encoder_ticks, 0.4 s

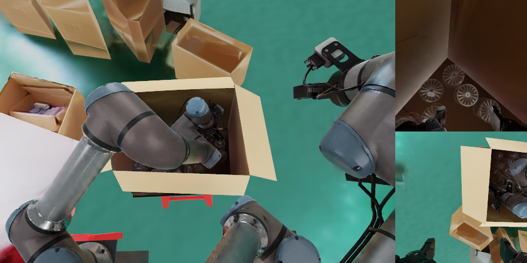R joints 46 -128 111 -94 -71 -41, 367 -350 775, 47 0 -89, -1 100 0, 87. L joints 42 -31 95 -168 -99 -176, 533 -152 164, 4 -27 -96, -79 -60 14, 63. Camera 38 -48 1312, 41 -2 -91, -5 -100 0
2569,597,3315,981,1239,1583,87,2531,1695,3132,134,920,42,63

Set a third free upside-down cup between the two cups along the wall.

2569,597,3315,981,1239,1583,87,2538,1628,3175,164,924,59,63
